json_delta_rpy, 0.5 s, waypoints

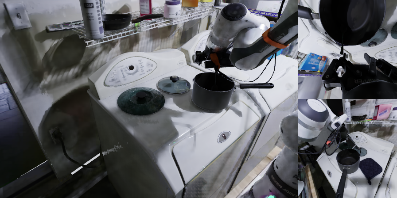R 501 -193 180, 47 -43 -77, 59 81 -9, 74. Camera 0 525 561, 65 -48 -58, -59 -80 0

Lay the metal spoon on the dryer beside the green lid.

{"arm": {"position": {"x": -41.9, "y": -24.0, "z": 10.0}, "rotation": {"roll": -3.9, "pitch": -6.6, "yaw": -3.4}}}
